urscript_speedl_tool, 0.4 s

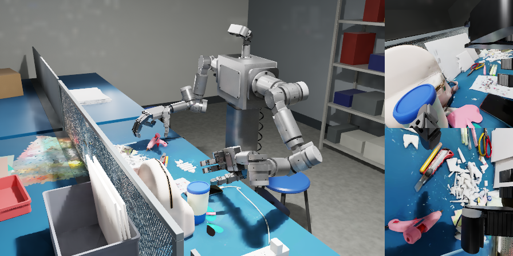R -210 704 1847, 1 97 -26, 100 0 2, 124, tips -60 -28 152, -102 -169 146, -78 -190 142, -5 -90 64. L 68 688 1356, -88 34 -34, -36 -1 93, 129, tips -62 47 147, -95 192 126, -74 219 119, -11 105 32. Camera 855, 0 34 94, 100 0 0

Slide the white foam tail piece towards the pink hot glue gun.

speedl(in_tool([-0.009, 0.193, 0.148, -0.22, 0.62, -1.00]), a=5) # right
rq_move(0) # right
set_thumb([0.000, 0.000, 0.000]) # right
set_index([0.000, 0.000, 0.000]) # right
set_middle([0.000, 0.000, 0.000]) # right
set_ring([0.000, 0.000, 0.000]) # right
speedl(in_tool([0.000, 0.000, 0.000, 0.00, 0.00, 0.00]), a=5) # left
rq_move(0) # left
set_thumb([0.000, 0.000, 0.000]) # left
set_index([0.000, 0.000, 0.000]) # left
set_middle([0.000, 0.000, 0.000]) # left
set_ring([0.000, 0.000, 0.000]) # left
